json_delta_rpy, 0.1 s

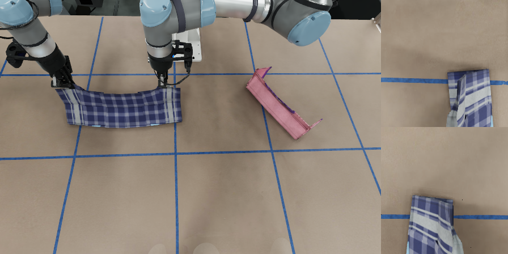R 379 -382 168, 0 0 -100, -100 2 0, 11. L 381 -46 165, 0 1 -100, 100 -2 0, 12. Camera 851 -5 809, -41 7 -91, 5 100 5

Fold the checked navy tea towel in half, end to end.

{"right": {"position": {"x": 3.9, "y": 0.6, "z": 8.5}, "rotation": {"roll": 0.0, "pitch": -1.1, "yaw": -1.5}, "grip": 0.00}, "left": {"position": {"x": 3.3, "y": -0.7, "z": 8.0}, "rotation": {"roll": -0.2, "pitch": -0.9, "yaw": 1.8}, "grip": 0.00}}
